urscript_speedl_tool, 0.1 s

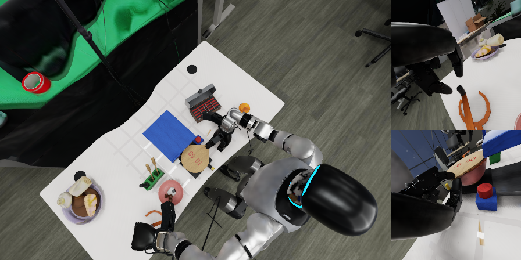R 53 859 127, -71 -4 -70, -5 100 -1, 2, tips -8 83 124, 3 95 122, -44 51 62. L -191 823 -211, -8 99 -15, 91 2 -41, 33, tips -15 -65 127, -14 -108 125, -52 -48 59. Camera 950, 0 97 24, 100 0 0

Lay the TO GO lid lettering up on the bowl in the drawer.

speedl(in_tool([0.023, 0.007, 0.009, 0.04, -0.01, 0.00]), a=5) # right
rq_move(255) # right
set_thumb([0.000, 0.000, 0.000]) # right
set_index([0.000, 0.000, 0.000]) # right
set_middle([0.000, 0.000, 0.000]) # right
speedl(in_tool([0.009, -0.002, -0.008, 0.04, 0.05, 0.01]), a=5) # left
rq_move(157) # left
set_thumb([0.000, 0.000, 0.000]) # left
set_index([0.000, 0.000, 0.000]) # left
set_middle([0.000, 0.000, 0.000]) # left
